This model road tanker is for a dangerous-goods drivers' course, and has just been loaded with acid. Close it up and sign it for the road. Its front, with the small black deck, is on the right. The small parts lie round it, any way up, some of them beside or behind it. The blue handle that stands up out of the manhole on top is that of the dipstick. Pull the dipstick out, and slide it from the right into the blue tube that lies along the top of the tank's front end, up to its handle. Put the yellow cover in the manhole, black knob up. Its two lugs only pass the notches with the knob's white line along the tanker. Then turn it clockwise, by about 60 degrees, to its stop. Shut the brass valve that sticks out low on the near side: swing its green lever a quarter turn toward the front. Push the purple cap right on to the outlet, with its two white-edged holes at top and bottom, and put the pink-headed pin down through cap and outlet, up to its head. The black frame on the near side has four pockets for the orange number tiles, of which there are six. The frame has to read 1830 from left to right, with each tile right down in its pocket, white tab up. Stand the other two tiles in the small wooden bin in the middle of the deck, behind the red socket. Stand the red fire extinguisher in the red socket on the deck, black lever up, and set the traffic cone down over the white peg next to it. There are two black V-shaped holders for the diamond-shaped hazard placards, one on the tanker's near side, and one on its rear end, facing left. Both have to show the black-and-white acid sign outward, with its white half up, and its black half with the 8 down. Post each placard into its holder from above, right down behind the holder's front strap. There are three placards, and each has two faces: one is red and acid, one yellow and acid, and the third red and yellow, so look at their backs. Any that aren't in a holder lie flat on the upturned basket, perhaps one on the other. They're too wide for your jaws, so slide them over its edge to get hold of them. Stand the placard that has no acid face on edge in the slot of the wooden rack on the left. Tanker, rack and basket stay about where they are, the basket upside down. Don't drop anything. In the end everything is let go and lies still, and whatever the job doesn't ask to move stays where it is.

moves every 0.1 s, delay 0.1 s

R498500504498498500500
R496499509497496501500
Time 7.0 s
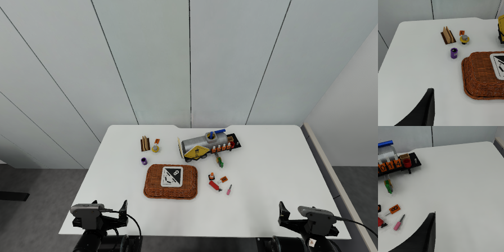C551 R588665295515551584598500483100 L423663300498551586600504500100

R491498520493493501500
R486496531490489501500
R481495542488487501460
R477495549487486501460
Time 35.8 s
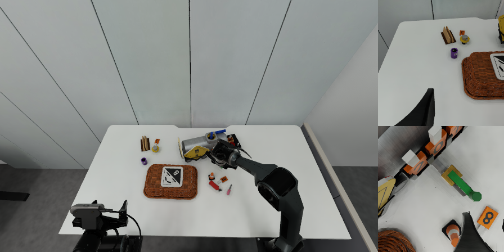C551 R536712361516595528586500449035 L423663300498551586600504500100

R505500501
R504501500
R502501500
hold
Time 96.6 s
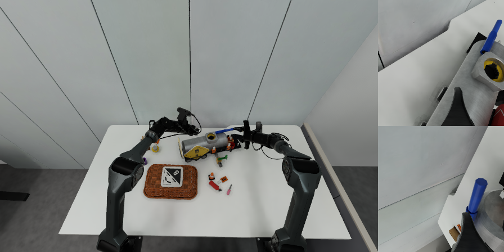C551 R560698402440548564516586451045 L498687401561567543573474437048

R524476421500485468505 L419531507490483516500
R525482418500484462500 L419533506490483516500
R528487418501484459500 L420535505491482515500
R535489420503486455500 L421538504491483515500
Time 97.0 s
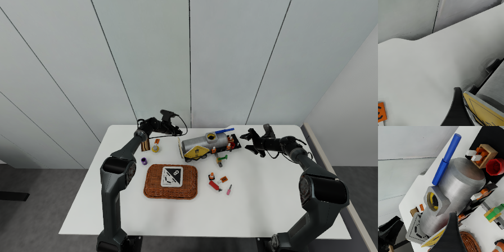C551 R565688376448566554554574460060 L471697405540580545587483454048

R538489422505486453500 L422542504491482514500
R541488427508487452500 L427549506492484514500
R543487432510488453500 L432556507492485513500
R541488445511490459500 L451556509494489510500
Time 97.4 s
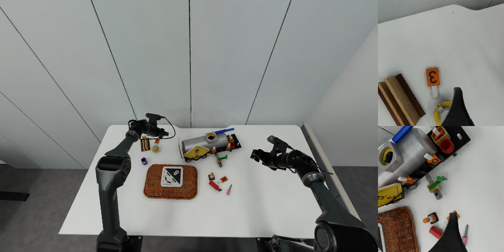C551 R574682348476583551589539478060 L447708408519588544596493472048

R537488456511492464500 L468550513496492507500
R527490473509495475500 L485535513499496504500
R520492484508498483500 L494523511
R513495495505500491500 L498511507
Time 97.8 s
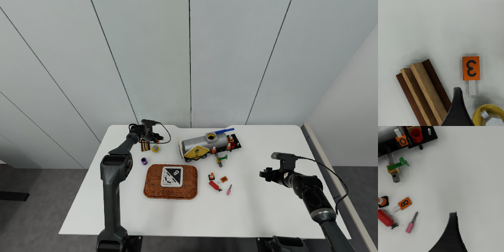C551 R584679332501582557599505491060 L437724410509591540598499480048

R508496501504501495500 L498505505
R505497504503501498500 L498502503
R504497505503501499500 L498502502
R504497505 L498503501
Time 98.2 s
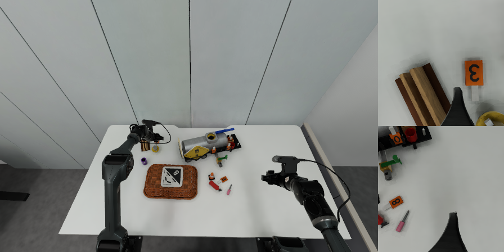C551 R585679330504581559600500492060 L437725412509591541598499481048

R503497505 L498503500
R503498504 L498502500
R503499503
R502500502
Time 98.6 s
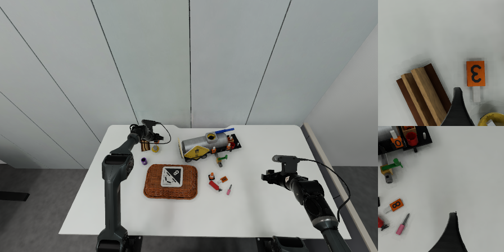C551 R585678331504579561600500492060 L437725412508591541598500481048

R502501501
hold
hold
hold
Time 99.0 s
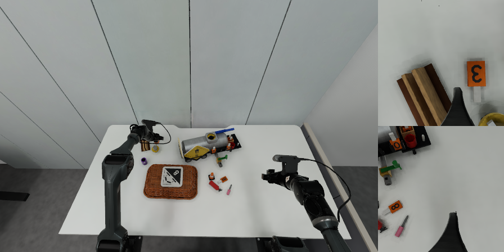C551 R586678332505579561600500492060 L437725412508591541598500481048

hold
L501502500
L502504501
L503506502
L504507503
L505506504500501499500
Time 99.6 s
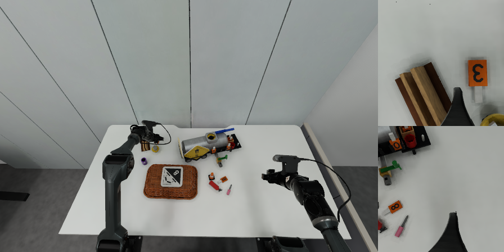C551 R586678332505579561600500492060 L437727412508591541598500481048

L506505505
L506508507
L507513509
L507517510
